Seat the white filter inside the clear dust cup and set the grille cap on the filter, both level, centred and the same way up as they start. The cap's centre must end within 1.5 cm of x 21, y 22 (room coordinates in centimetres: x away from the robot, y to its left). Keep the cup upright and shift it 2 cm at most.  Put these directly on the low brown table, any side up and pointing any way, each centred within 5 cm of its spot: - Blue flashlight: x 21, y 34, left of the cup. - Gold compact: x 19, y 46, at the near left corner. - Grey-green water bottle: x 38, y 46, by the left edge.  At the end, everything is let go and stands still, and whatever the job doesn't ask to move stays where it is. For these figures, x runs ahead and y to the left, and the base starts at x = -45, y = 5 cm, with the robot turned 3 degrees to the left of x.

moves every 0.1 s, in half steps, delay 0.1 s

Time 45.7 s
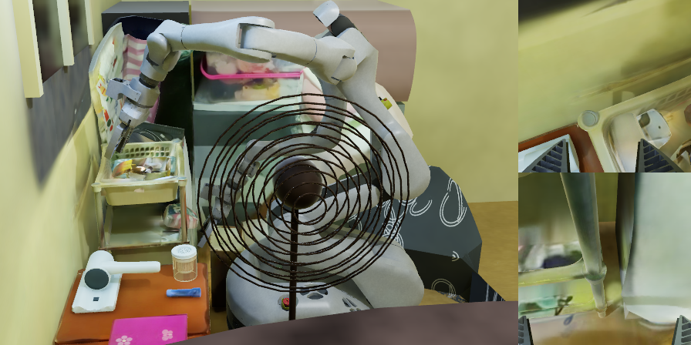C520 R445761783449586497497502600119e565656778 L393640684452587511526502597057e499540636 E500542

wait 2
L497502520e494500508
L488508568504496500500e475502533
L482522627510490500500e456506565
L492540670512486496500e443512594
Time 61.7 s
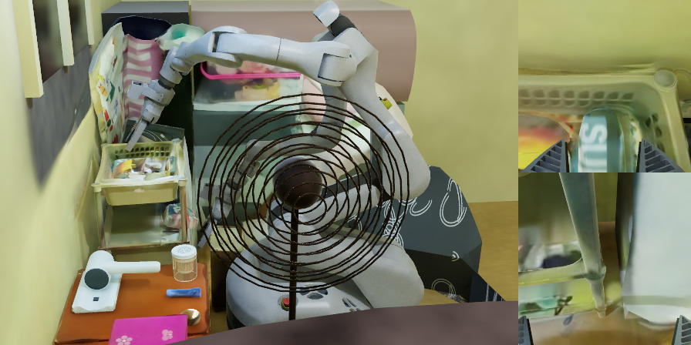C520 R446761783449586497497502600119e565656778 L390657756446584500486490598051e483553692 E500542

hold
hold
hold
hold
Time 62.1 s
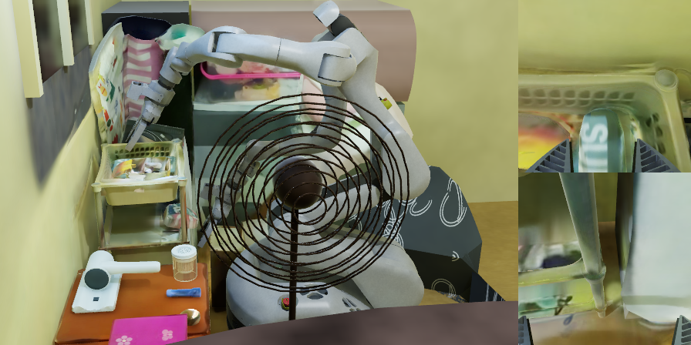C520 R446761783449586497497502600119e565656778 L389657756446584501485490598052e483554692 E500542

hold
L496504502e500506508
L486520504496500500500e499522522
L476542503494500502500e501542540
L474560507492502504500e502556550
L474568505490502504500e508564556
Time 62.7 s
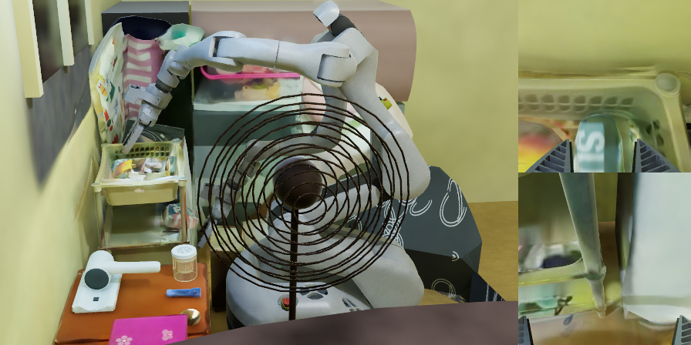C520 R446761783449586497497502600119e565656778 L384662757444583499485492599052e483560697 E500542

L482572503488502502500e514568560
L490568502488502502500e516562555
L500558500492502500500e517550543
L504538500e511530526
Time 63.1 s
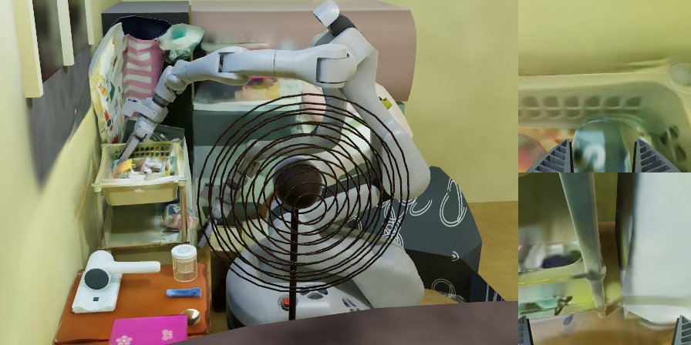C520 R446761783449586497497502600119e565656778 L381674757443582494486498599052e485570706 E500542

L502516500e506514512
L502506500
hold
hold
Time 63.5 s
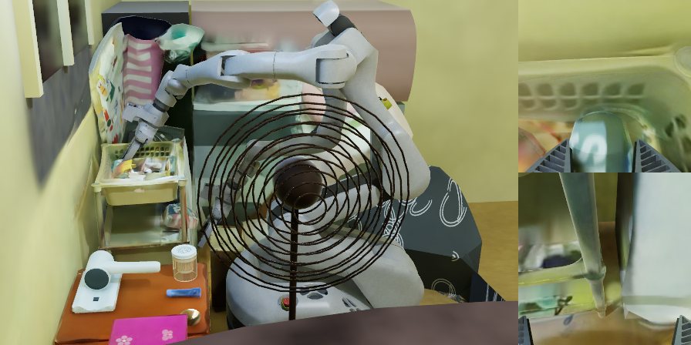C520 R446761783449586497497502600119e565656778 L381676757443582493486498599052e486572709 E500542

hold
L500502500496502500492
L500502500498500500492
L502502500498500500484
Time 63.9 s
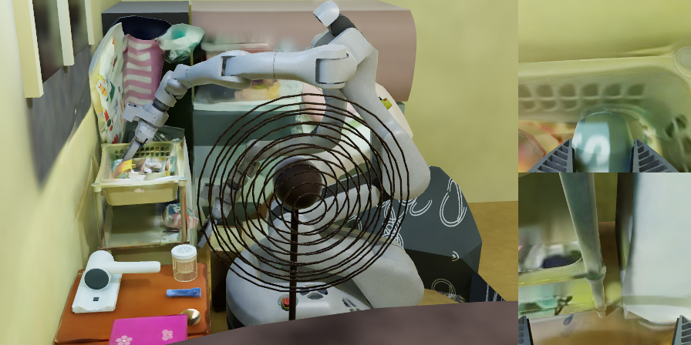C520 R446761783449586497497502600119e565656778 L381676757443582493486499599045e487573709 E500542

L502502498500500500484
L500502498500500500484
L500500498498500500484
L500500498498500500492
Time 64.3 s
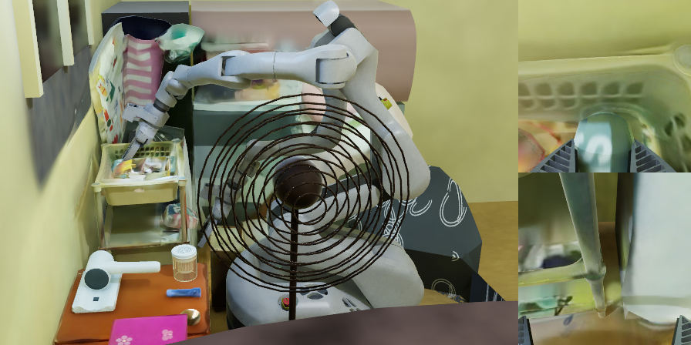C520 R446760783449586497497502600119e565656778 L381676757443582493486499599043e486572708 E500542

L498492498502500500492e496494494
L492468498508496500492e487474472
L486432500516494503490e480452447
L482402497520492505490e478432429
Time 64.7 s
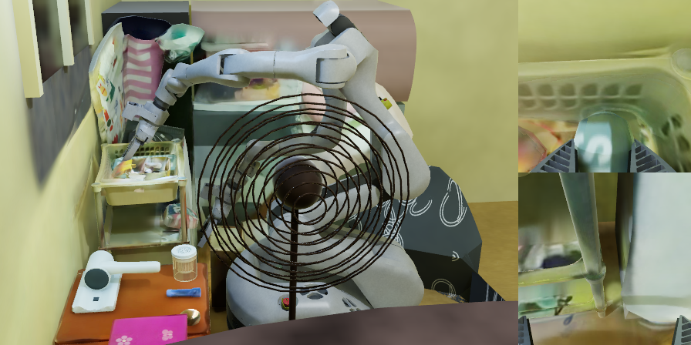C520 R446761783449586497497502600119e565656778 L382672758444582496485494599043e485568703 E500542

L484384493522492507490e484426423
L490390494518492507490e492434432
L492420494512494504490e497456456
L494462496506498502490e501478480
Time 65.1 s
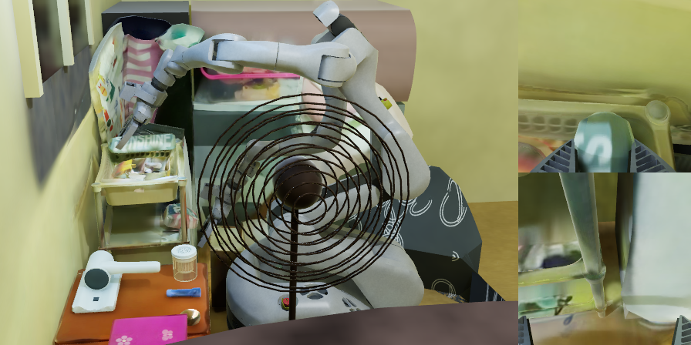C520 R446761783449586497497502600119e565656778 L381653758441581504481482597043e482557692 E500542

L496486498
L496492500
L496494498
L496496498
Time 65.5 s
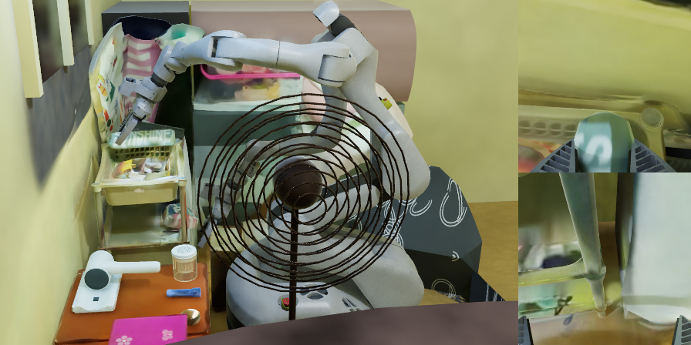C520 R446761783449586497497502600119e565656778 L380652757441581505481481596043e482555690 E500542

L496496500
L498496500
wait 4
L498498492e498498494
L493490466496504498490e497492470
